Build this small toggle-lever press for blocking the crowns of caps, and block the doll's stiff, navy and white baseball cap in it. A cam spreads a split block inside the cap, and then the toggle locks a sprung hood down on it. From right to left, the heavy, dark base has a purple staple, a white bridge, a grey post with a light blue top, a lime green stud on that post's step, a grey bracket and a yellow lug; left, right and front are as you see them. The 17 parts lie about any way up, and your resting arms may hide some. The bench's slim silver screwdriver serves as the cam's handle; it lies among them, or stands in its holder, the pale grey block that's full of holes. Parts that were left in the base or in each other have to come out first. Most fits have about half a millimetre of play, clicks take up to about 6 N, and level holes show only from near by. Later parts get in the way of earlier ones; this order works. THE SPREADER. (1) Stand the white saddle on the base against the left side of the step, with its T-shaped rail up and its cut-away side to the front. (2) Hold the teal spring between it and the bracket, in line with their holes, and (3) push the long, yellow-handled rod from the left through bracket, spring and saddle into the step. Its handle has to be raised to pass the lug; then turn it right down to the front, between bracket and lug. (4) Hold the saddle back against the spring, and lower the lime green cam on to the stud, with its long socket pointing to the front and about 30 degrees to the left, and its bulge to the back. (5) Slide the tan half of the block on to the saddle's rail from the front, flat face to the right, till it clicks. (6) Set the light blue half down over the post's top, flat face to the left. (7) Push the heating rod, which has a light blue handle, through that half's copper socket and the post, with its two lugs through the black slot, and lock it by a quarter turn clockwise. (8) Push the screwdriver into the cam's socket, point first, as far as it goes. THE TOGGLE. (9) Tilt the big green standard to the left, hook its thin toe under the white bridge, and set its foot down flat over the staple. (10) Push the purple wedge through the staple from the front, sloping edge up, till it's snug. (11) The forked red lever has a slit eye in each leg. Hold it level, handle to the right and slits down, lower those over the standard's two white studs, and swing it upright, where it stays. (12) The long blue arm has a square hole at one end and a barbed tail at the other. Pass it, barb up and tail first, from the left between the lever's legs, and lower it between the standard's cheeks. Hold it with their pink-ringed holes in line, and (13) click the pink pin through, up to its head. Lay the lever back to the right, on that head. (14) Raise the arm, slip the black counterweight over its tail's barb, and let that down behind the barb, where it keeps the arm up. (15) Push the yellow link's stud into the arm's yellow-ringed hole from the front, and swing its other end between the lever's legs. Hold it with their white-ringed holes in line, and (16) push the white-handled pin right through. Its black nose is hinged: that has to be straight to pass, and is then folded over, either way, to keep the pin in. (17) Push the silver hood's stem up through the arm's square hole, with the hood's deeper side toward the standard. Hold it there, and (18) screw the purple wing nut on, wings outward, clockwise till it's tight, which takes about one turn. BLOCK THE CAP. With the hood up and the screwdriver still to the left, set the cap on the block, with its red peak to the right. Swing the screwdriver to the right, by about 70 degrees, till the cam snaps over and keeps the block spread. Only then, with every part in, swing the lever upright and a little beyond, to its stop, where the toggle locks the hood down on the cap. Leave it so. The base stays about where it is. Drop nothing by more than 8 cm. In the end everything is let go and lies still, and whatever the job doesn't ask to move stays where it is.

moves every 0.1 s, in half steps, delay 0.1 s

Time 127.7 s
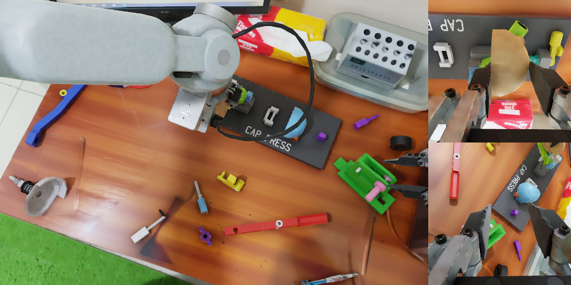C572 R567652288446579530482455588036e621586177 L506688335511597522410500543036e428563295

L506496504
L505496502
L504496500
hold
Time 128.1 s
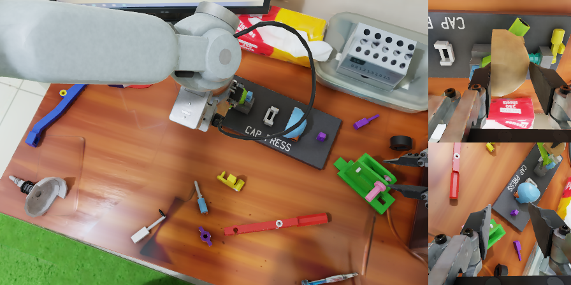C572 R567652288446579530482455588036e621586177 L507688336511597522410501543036e429563295

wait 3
L502500506
L502504510
L503504512
L502506510
L504504509
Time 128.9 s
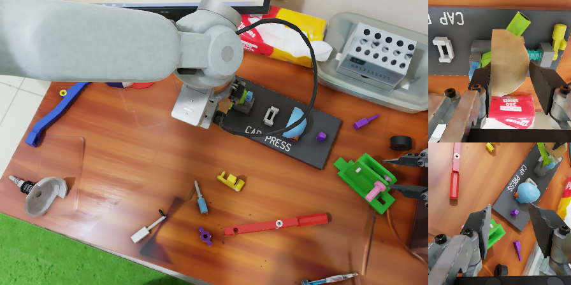C572 R567652288446579530482455588036e621586177 L508688338511597523410500543036e430563295

L504504509
L503504507
L502504506
L502502504
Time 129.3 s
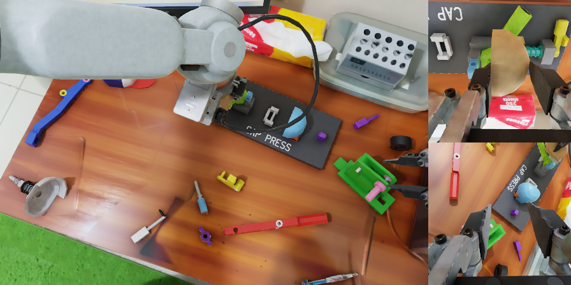C572 R567652288446579530482455588036e621586177 L508689339511597523410500543036e431564296

L501502502
L502502504
L503502507
L502502506
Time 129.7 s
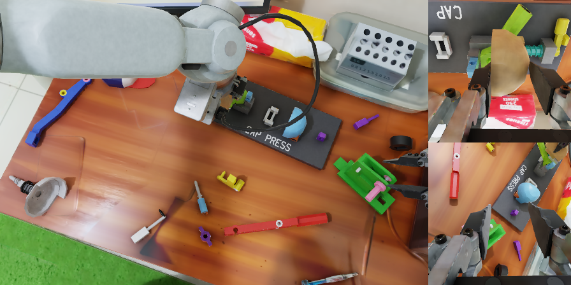C572 R567652288446579530482455588036e621586177 L509689340511597523410500543036e431564296

hold
hold
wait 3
L505500507
L507500512
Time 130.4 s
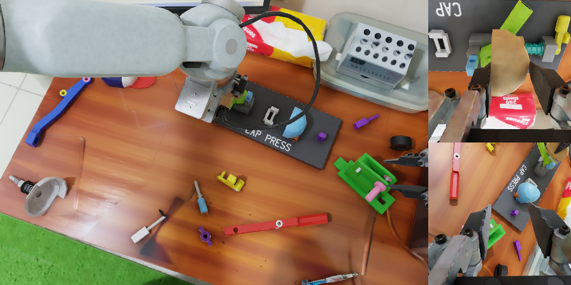C572 R567652288446579530482455587036e621586177 L509689341511597523410500543036e432565296

L507500512
L507500512502498499490
L507500512
L506500510503498497490
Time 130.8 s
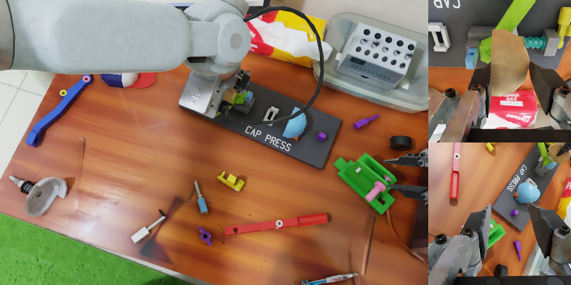C572 R567652288446579530482455588036e621586177 L510689343511597523410500543036e433565296

L506500510505500496490
L506500510508500494490
L506500508507498495490
hold
